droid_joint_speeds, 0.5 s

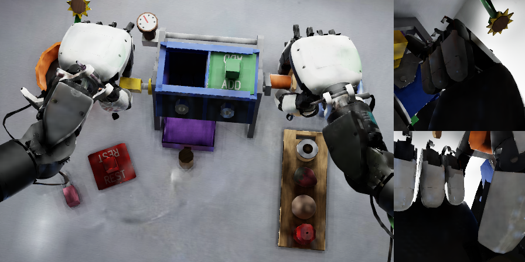R joints -33 -75 77 52 30 -94, 552 -79 78, 10 77 -64, -98 -2 -18, 18, tips 44 96 67, 45 51 72, 27 74 5, 40 74 -9, 51 73 -27. L joints 30 -65 69 -80 -31 125, 521 168 83, 6 -68 -73, 100 2 6, 17, tips 36 -94 68, 35 -50 69, 12 -75 5, 24 -76 -10, 38 -78 -26. Camera 229 24 890, 27 3 -96, 11 -99 0

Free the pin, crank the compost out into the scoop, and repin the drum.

[0.21, 0.04, 0.00, 0.27, -0.15, -0.31, 1.00, 0.000, 0.000, 0.000, 0.000, 0.000, 0.000, 0.000, 0.000, 0.000, 0.000, 0.000, 0.000, 0.000, 0.000, 0.000, -0.04, 0.00, -0.02, -0.13, -0.02, 0.20, 1.00, 0.000, 0.000, 0.000, 0.000, 0.000, 0.000, 0.000, 0.000, 0.000, 0.000, 0.000, 0.000, 0.000, 0.000, 0.000]
